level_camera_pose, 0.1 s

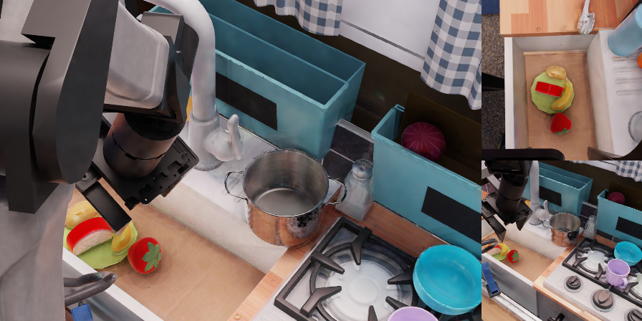R -110 647 468, -34 89 30, 66 0 75, 67. Camera 673, 0 77 64, 100 0 0
R473662367466589530566500575067

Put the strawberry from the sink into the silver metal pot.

R471670366464589527563502577065
